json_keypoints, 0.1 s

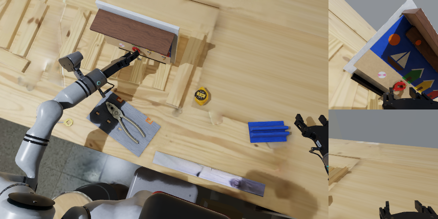R 422 -333 159, 79 19 -58, 26 -96 4, 64. L 469 271 112, 86 -38 -34, -3 -70 71, 43. Camera 173 51 794, 21 7 -97, 32 -95 0
{"right": {"points": [327.8, -356.0, 228.9, 411.5, -292.6, 157.1, 433.5, -373.8, 160.4]}, "left": {"points": [365.6, 316.2, 152.5, 468.1, 248.8, 134.0, 469.9, 293.3, 89.3]}}

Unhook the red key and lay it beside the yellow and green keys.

{"left": {"points": [377.8, 309.2, 151.0, 480.1, 241.6, 131.3, 481.5, 286.9, 86.4]}}
